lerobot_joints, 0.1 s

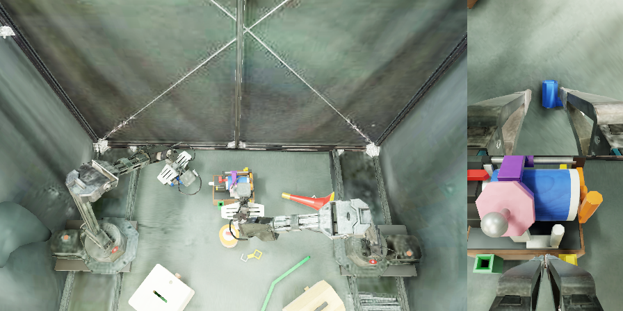R joints -3 26 5 -46 63 108, 160 -18 78, 65 3 -76, 5 -100 0, 0. L joints 55 14 27 -14 48 105, 277 229 23, -8 -15 -98, -75 66 -4, 33. Camera -229 12 1245, 45 0 -89, 2 -100 1
{"right_j1.pos": -3.2, "right_j2.pos": 26.1, "right_j3.pos": 5.2, "right_j4.pos": -45.8, "right_j5.pos": 63.4, "right_j6.pos": 107.8, "right_grip.pos": 0, "left_j1.pos": 54.6, "left_j2.pos": 13.5, "left_j3.pos": 27.1, "left_j4.pos": -13.9, "left_j5.pos": 47.7, "left_j6.pos": 104.8, "left_grip.pos": 64}

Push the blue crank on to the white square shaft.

{"right_j1.pos": -3.2, "right_j2.pos": 26.1, "right_j3.pos": 5.2, "right_j4.pos": -45.8, "right_j5.pos": 63.4, "right_j6.pos": 107.8, "right_grip.pos": 0, "left_j1.pos": 54.4, "left_j2.pos": 14.1, "left_j3.pos": 28.0, "left_j4.pos": -14.2, "left_j5.pos": 46.9, "left_j6.pos": 105.7, "left_grip.pos": 65}
